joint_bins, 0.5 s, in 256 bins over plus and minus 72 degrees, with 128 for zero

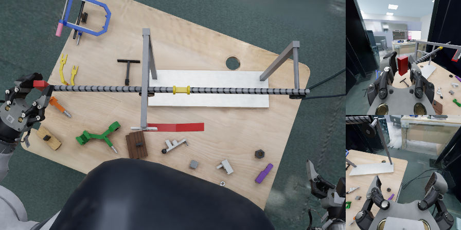R joints -123 -76 122 -125 -59 -31 19, 353 -345 273, 92 26 -28, 27 -96 0, 121. L joints 141 -77 -118 -120 71 -34 42, 260 341 374, 91 -31 27, -33 -94 0, 28. Camera 193 9 1092, 15 6 -99, 37 -93 0

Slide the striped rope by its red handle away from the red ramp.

128 128 128 128 128 128 128 255 123 122 143 119 137 139 118 1
